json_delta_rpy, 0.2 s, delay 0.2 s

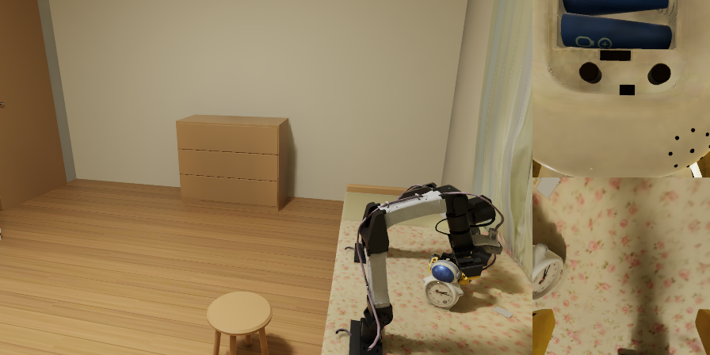R 271 -240 284, 33 7 -94, 2 -100 -6, 94. L 273 -5 112, -48 -80 -35, 86 -51 -1, 93. Camera -82 -1403 900, -23 93 -30, 97 24 0

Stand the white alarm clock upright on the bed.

{"right": {"position": {"x": -0.7, "y": 50.5, "z": -9.7}, "rotation": {"roll": 2.0, "pitch": 3.7, "yaw": -1.8}}, "left": {"position": {"x": 6.8, "y": 11.1, "z": 1.3}, "rotation": {"roll": 0.1, "pitch": -0.3, "yaw": 1.0}, "grip": 1.00}}
